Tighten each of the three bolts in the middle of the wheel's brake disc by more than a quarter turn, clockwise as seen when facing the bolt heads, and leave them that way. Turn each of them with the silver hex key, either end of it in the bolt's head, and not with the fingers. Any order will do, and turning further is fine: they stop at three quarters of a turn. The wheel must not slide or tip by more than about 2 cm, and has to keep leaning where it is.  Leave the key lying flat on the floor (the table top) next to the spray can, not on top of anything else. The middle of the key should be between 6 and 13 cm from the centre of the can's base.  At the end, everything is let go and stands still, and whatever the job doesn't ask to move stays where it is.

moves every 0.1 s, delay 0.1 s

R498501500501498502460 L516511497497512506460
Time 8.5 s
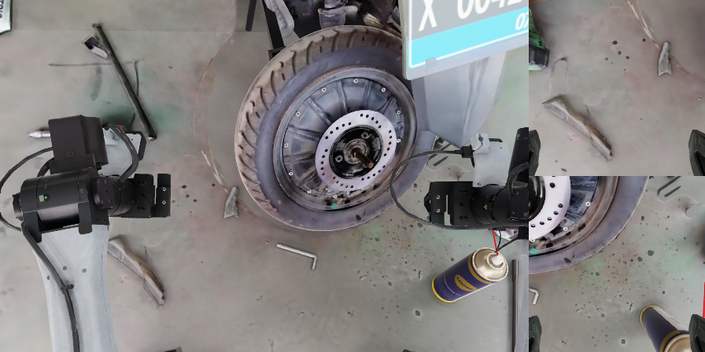C562 R581649319499588548600500501098 L444650321501588547600499499098

R497502500502497504460 L531522494495524512460
R495502500503495506473 L541529491493534517460
R494500500505494507490 L540526490495537520478
R493498499506493507495 L538525490497538522489
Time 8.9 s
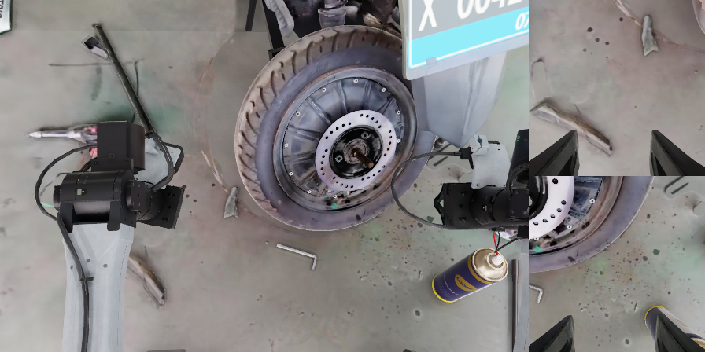C562 R581651319495588547600504503053 L456659319505593538596506473043

R492497499507492507500 L537525491497538522500
R492497499507492507500 L537526490496538522500
R491497500507492508500 L536526492496538522500
R491497500507492508500 L537530494495537522500
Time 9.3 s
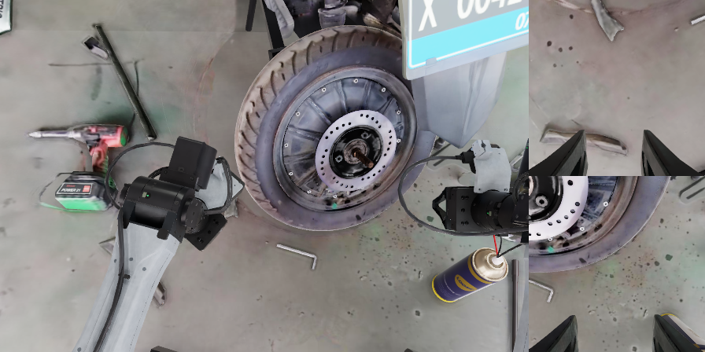C562 R579652319486585550599511508050 L472668315501595530573520435037

R491496500507492508500 L537532496494537522500
R490496499507492507500 L537532496494538522500
R491496500507492507500 L538531496495538521500
R491496500507492507500 L538531495495539521500
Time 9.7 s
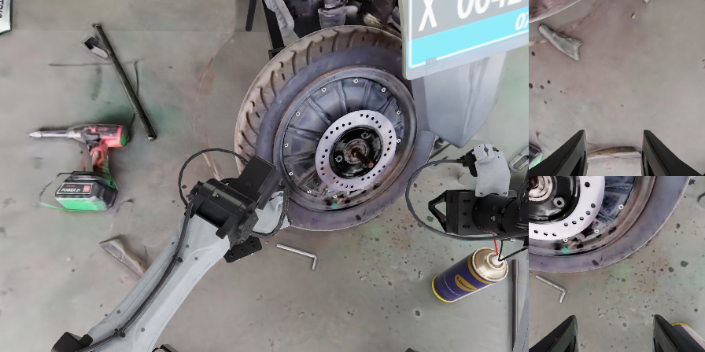C562 R578653319477582552597519514050 L486679312492597524534525409037

R491496500507492507500 L539532495494539521500
R491496500507492508500 L539532495494539521500
R491496500508492508500 L540530497494539520500
R491495500508492507500 L543526499495540519500
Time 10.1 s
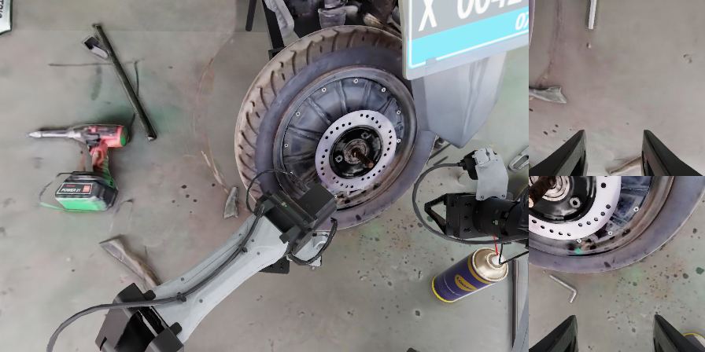C562 R576654319468579553595525520050 L500691308479596519489517402037

R491495499508492507500 L546523501496540517500
R491495500508492507500 L544524504497537515500
R492495500508492508500 L540525506497533513500
R493494500507494506500 L529527512498523509500
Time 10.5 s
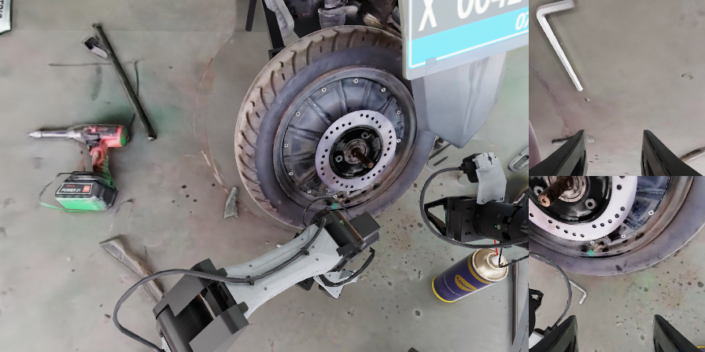C562 R574655319459574553591531527050 L513702306469593521449503414037

R495494500506496503500 L521528516500516505500
R496495500505497502500 L515529519501509502500
R498495500504498501500 L511530519501505501500
R498494500504498501500 L506521513501503502500
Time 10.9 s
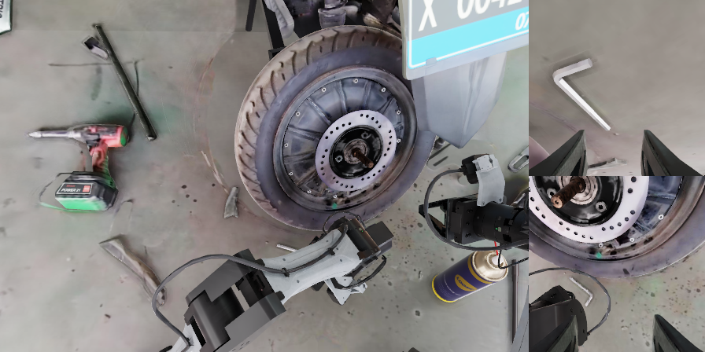C562 R573655319455571554589534530050 L521713310469592525436499423037

R499494500504499501500 L501510509
R499495500504499501500 L500502506
R499495500503499500500 L500500506
R499495500503499500500 L501500506
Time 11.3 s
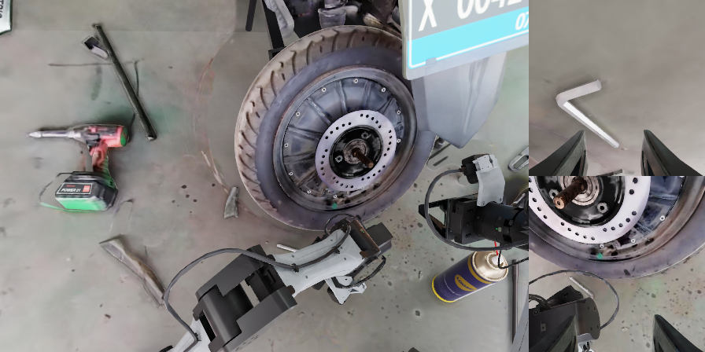C562 R573655319454571554589534531050 L521717311468591525435497424037

R499495500503499500500 L501500506
R499495500503499500500 L501500506
R499495500503499500500 L501500506
R499495500503499500500 L501500506
R499495500503499500500 L501500505
R499495500503499500500 L501499504
R500496500 L502499503
R500498500 L502499502
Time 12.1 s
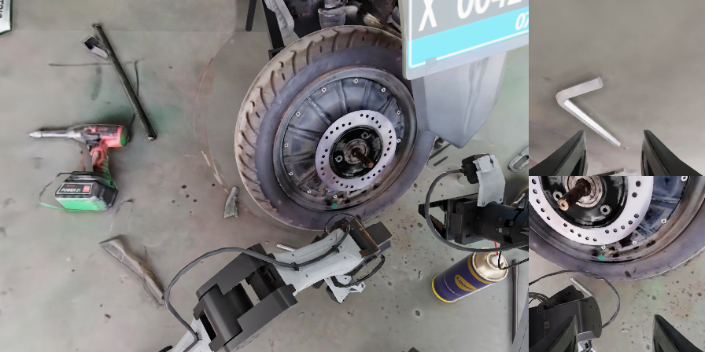C562 R573654319454570555589533532050 L521717312467591525435497424037

L502499502
L502499502
L502499502
L502499502
L502499502
L502499501
hold
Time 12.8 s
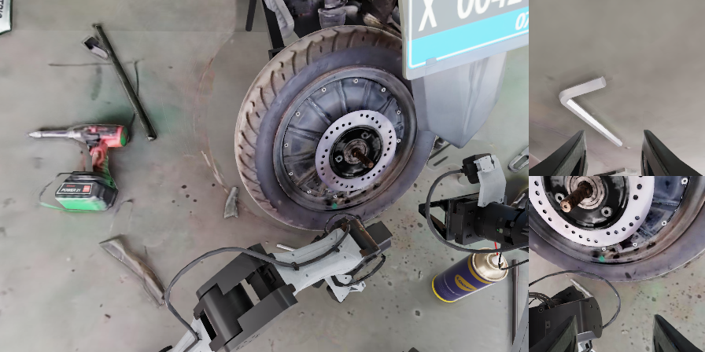C562 R573654319454569555588533533050 L521717312467591526434498424037

hold
hold
L502501502
L504502504
L505503504
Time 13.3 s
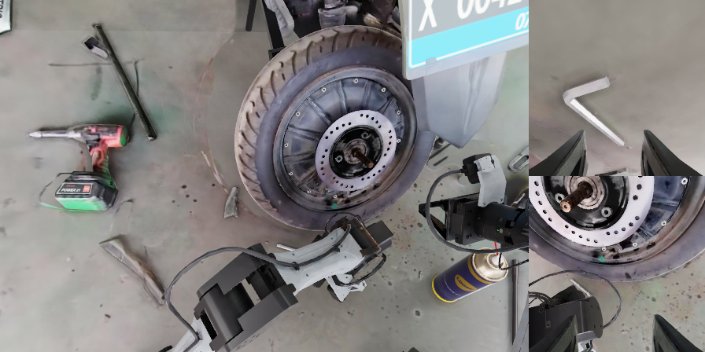C562 R573653319454569555588533533050 L522717313468591526434498424037

L505504504500500499500
L505504504
L504503504
L504504504
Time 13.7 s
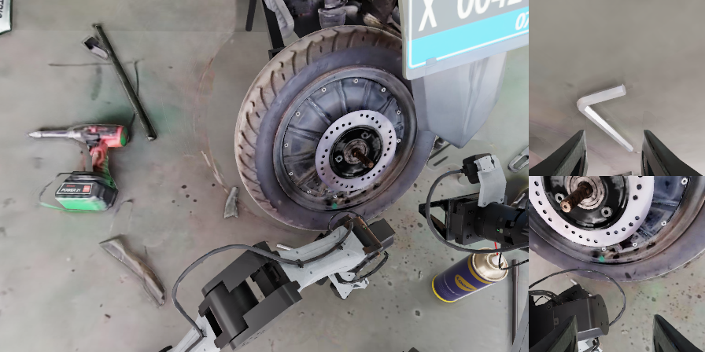C562 R573653319454569555588533533050 L524719314468591526435499424037

L505504504500500499500
L505504504
L505504504
L505504504500500499500
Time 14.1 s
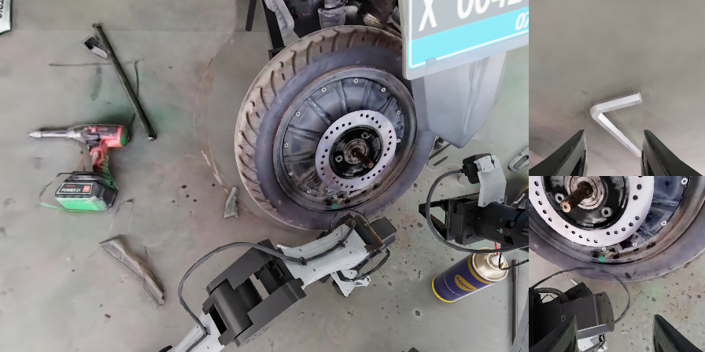C562 R573653319454569555588533533050 L525720316469591527435500424037

L505504504
L502505502
L500507500499500501500
L499506499
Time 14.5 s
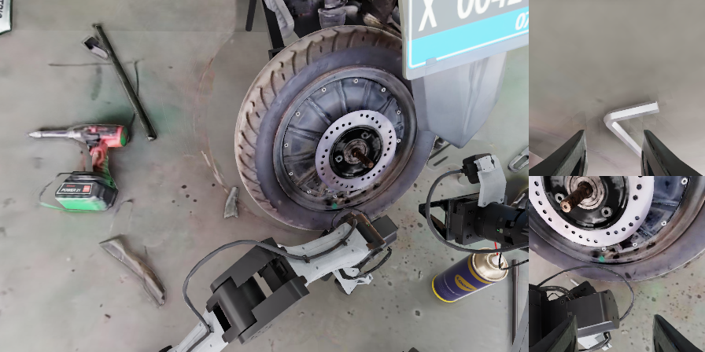C562 R573653319454569555588533533050 L527721317470591527435501424037

L498508498
L498507498499500502500
L497506498
L496508497498500503500
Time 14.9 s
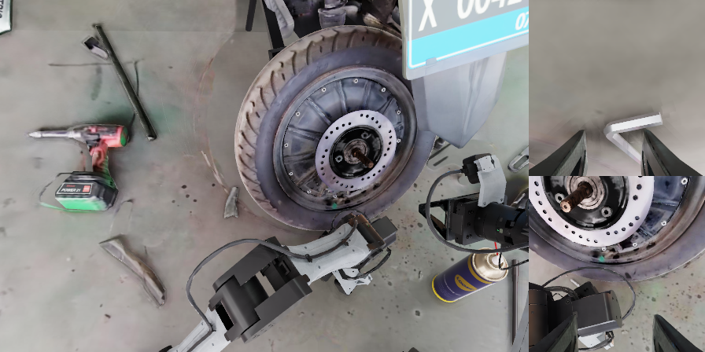C562 R573653319454569555588533533050 L527723317469591527435500424037

L495510496497500503500
L496511496497500503500
L500500500500500500500
hold
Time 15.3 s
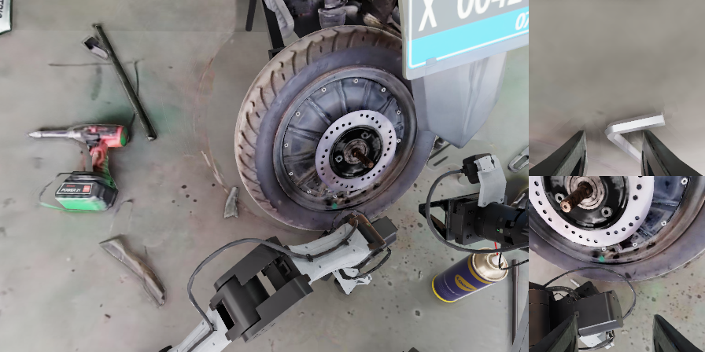C562 R573653319454569555588533533050 L527723318468591527434500425037

hold
hold
L500501500500500500463
L500500500500500500463
L500501499500500500488
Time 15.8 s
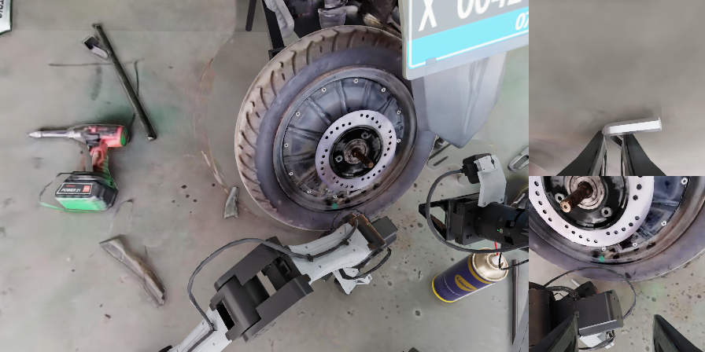C562 R573653319454569555588533533050 L527723318468591528434500425010

L499503495498500500494
L499503495498500500494
L499503495498500500494
L497496488498499500494
L495489481497497500494
L493484474498494500494
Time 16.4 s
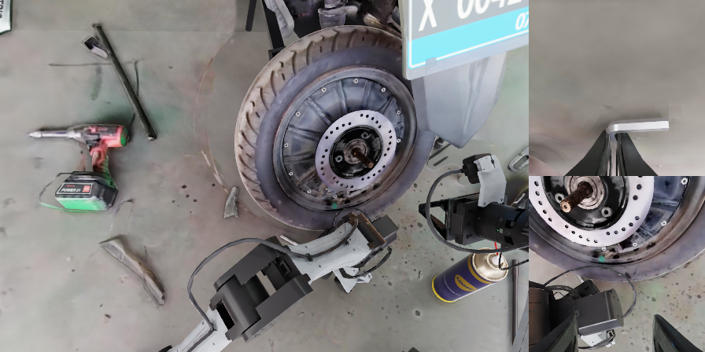C562 R573653319454569555588533533050 L526723318468590528435500424007

L493480469499491499494
L493481461500484497494
L492484455501477496494
L489489451501472496494
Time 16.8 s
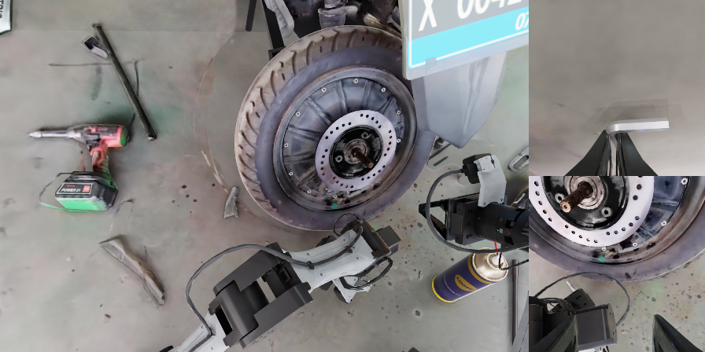C562 R573653319454569555588533533050 L524720310462590523441496419007

L489493450501469496494
L491495460501474495494
L494496471501479495494
L496498481501486496494
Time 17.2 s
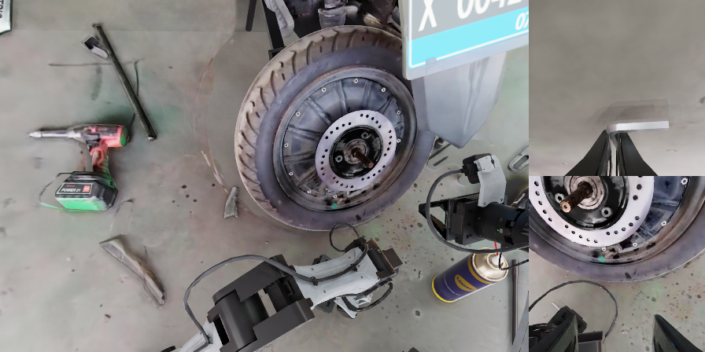C562 R573654319454569555588533533050 L521721298458590514462496407007

L498499487501492497494
L499497490501496497529
L499496492500497498529
L498494493500498498519
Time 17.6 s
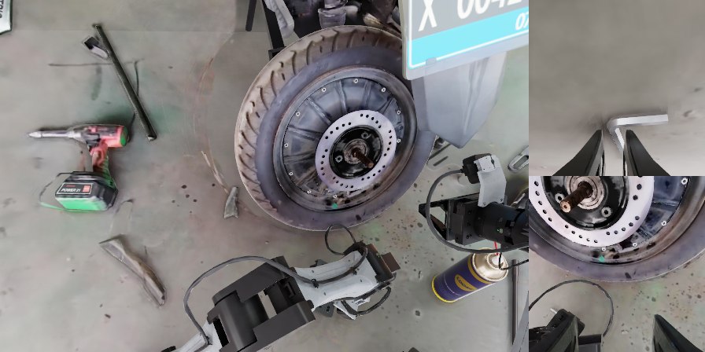C562 R573654319454569555588533533050 L520722296458590511469498405025

L499494493
L499494493
L499494493
L498483493500499497500
L497473493499499496500
L495473494498499489500
L493476494496499481500
